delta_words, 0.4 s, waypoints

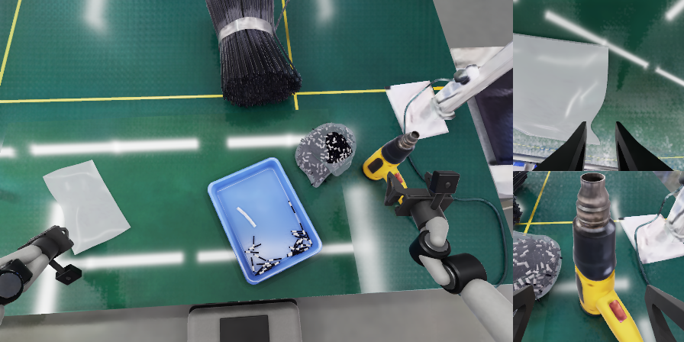R 386 652 210, 0 40 92, 100 0 0, 89. L -504 822 92, -20 85 48, -84 10 -53, 23. Camera 852, 3 95 32, 100 -3 0

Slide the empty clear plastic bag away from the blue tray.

R right 0 open 1 L right 3 down 13 near 2 tipright 1 open 1
